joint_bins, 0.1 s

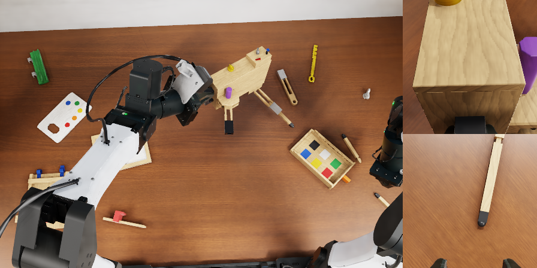R joints -28 98 66 -65 23 104, 203 -437 92, -28 -29 -92, -74 67 1, 30. L joints -19 97 64 -2 37 22, 405 1 196, 42 -79 -45, -88 -48 1, 14. Camera 27 32 896, 37 -2 -93, -5 -100 0

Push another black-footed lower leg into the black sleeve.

127 130 128 128 129 132 80 128 128 128 128 128 128 0
